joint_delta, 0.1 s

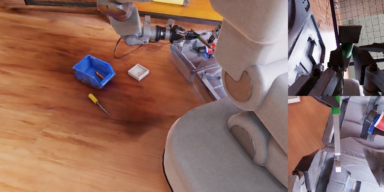R joints 34 55 -120 134 118 20 55, 309 -124 270, 44 12 -89, 31 -95 2, 60. L joints 6 -74 89 -39 -106 31 78, 384 -90 245, -35 -93 -11, -19 -4 98, 14. Camera -350 484 867, 60 -26 -75, -40 -92 0

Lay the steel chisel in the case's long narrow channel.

R498501501500501500501496 L501500500500499502499486
